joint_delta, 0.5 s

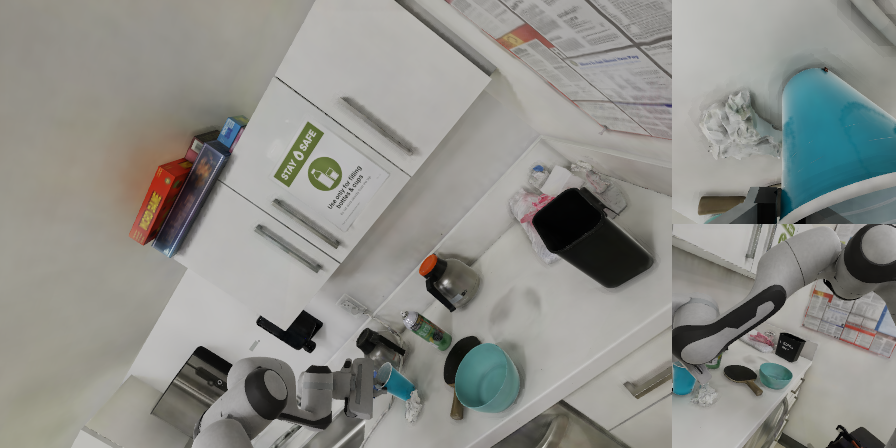R joints 27 44 19 -93 -55 110 13, 536 359 107, 28 -56 -78, 94 32 11, 5. Camera 116 -656 659, 66 75 -10, 38 -44 -82

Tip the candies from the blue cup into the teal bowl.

R468416520458549504470499
